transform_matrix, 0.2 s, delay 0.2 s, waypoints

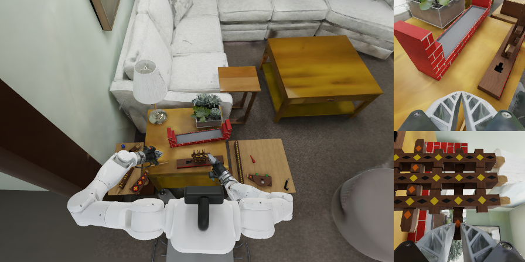R 439 -65 129, 83 55 -1, 0 1 100, 12. L 439 252 150, 45 -58 -68, -79 -62 1, 0. Camera -98 8 1389, 50 1 -87, 0 -100 -1
right matrix: -0.551 0.001 0.834 0.439 0.834 0.014 0.551 -0.065 -0.012 1.000 -0.009 0.129; gripper: 0.012
left matrix: 0.425 -0.787 0.447 0.439 -0.532 -0.617 -0.581 0.252 0.733 0.009 -0.680 0.150; gripper: 0.000

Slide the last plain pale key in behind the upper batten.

right matrix: -0.559 -0.006 0.829 0.439 0.829 0.011 0.559 -0.055 -0.012 1.000 -0.001 0.129; gripper: 0.009
left matrix: 0.426 -0.786 0.449 0.439 -0.532 -0.619 -0.578 0.252 0.732 0.007 -0.681 0.150
